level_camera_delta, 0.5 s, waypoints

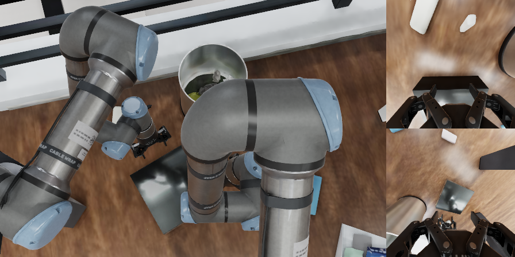R 68 1258 195, -32 95 2, -55 -17 -82, 87. L -143 1504 341, 13 97 -22, 86 0 52, 88. Camera 1597, 0 96 27, 100 0 0

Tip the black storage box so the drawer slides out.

R456670417474536508500 L500500500500500500500
